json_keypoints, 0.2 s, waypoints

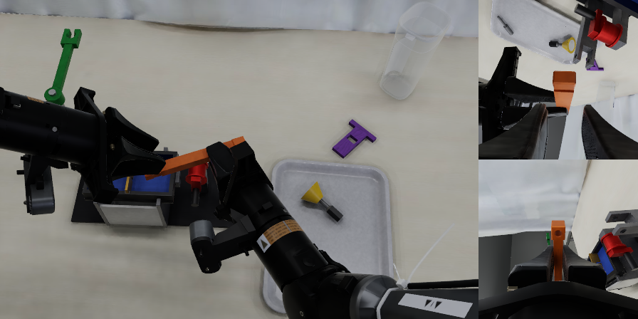R 297 9 205, 81 56 -17, -16 -7 -98, 9. L 276 89 235, 20 -73 -65, 90 40 -18, 26. Camera -15 -45 743, 50 4 -86, 8 -100 0
{"right": {"points": [199.9, -58.1, 226.0, 299.9, 9.6, 219.6, 295.1, 7.6, 190.5]}, "left": {"points": [252.1, 177.6, 312.3, 297.1, 98.8, 230.5, 255.5, 80.1, 238.7]}}

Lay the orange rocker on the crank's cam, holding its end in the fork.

{"right": {"points": [200.4, -57.3, 227.8, 299.7, 10.1, 218.1, 296.5, 9.0, 198.3]}, "left": {"points": [252.2, 177.6, 312.3, 297.1, 98.8, 230.4, 255.4, 80.1, 238.7]}}
